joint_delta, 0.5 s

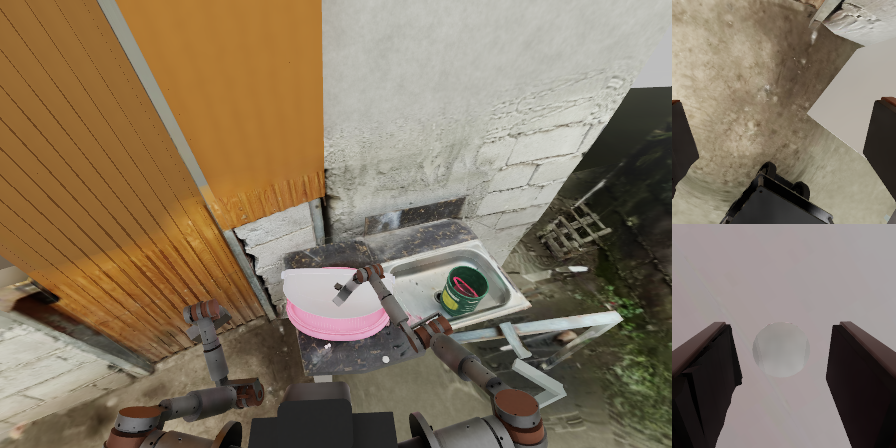R joints -41 94 78 -43 20 73 -30, 625 -54 49, 23 30 -93, 78 -62 -1, 37. L joints -114 -106 75 -120 24 121 -25, 455 456 124, 27 2 -96, 62 -77 15, 72. Camera -87 -40 1275, 70 -1 -72, -3 -100 -3

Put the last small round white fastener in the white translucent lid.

R466460482287523665559505
